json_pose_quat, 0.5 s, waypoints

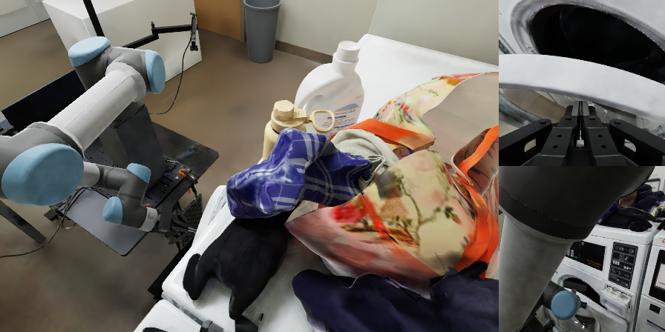R 353 -121 15, 53 47 -71, 50 -85 -19, 1. Camera 788 -429 954, -33 56 -76, 86 51 0
{"arm": {"position": [0.353, -0.121, 0.015], "rotation": [0.181, -0.900, -0.208, -0.338], "gripper": 0.001}}

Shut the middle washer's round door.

{"arm": {"position": [0.372, -0.115, 0.015], "rotation": [0.180, -0.900, -0.208, -0.338], "gripper": 0.000}}
